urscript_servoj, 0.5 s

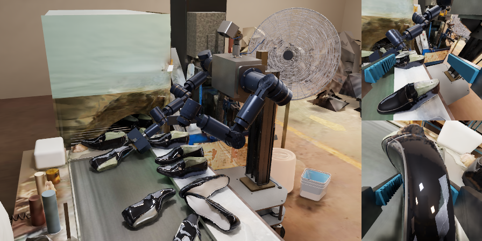R joints 157 -114 -122 -6 -27 25 36, 685 -60 2, 86 9 -50, 28 -91 31, 60. L joints -129 -84 100 -85 -92 108 57, 388 179 263, -34 -89 -30, -94 33 7, 92. Camera 948 1678 836, -32 -88 -34, -94 34 0
servoj([2.7484, -1.9842, -2.1324, -0.1106, -0.4723, 0.4385, 0.6343]) # right
rq_move(90) # right
servoj([-2.2486, -1.4707, 1.7369, -1.4818, -1.6102, 1.8823, 0.9881]) # left
rq_move(0) # left

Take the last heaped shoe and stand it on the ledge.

servoj([2.5754, -1.8985, -1.8708, -0.6211, -0.2432, 0.7426, 0.2071]) # right
rq_move(205) # right
